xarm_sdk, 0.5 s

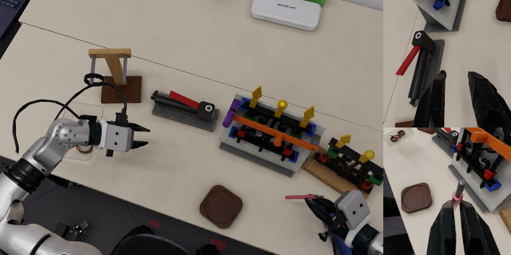R 271 -225 181, 42 79 -45, 85 -51 -10, 7. L 298 156 147, 40 -72 -56, -89 -17 -42, 23. Camera 75 -34 922, 34 12 -93, 32 -95 0
right.set_servo_cartesian([270.8, -225.1, 180.8, -167.4, -62.7, 47.7])
right.set_gripper_position(77)
left.set_servo_cartesian([298.2, 156.3, 146.6, -143.3, -45.6, -107.1])
left.set_gripper_position(243)

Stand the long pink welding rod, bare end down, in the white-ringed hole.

right.set_servo_cartesian([291.4, -80.3, 185.3, -238.7, -79.7, 131.6])
right.set_gripper_position(0)
left.set_servo_cartesian([279.0, 28.4, 172.8, -84.3, -47.4, -160.5])
left.set_gripper_position(244)
